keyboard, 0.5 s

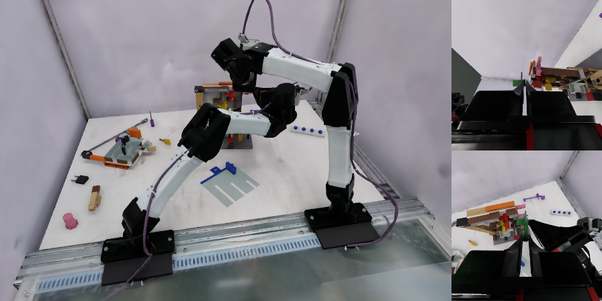R 75 435 878, 20 44 88, 98 -1 -21, 11. L 109 459 912, -29 -7 95, 4 100 8, 3. Camera 727, 0 63 77, 100 0 0

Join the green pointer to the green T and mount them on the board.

R> f1 x11 L> a1 r1 z28
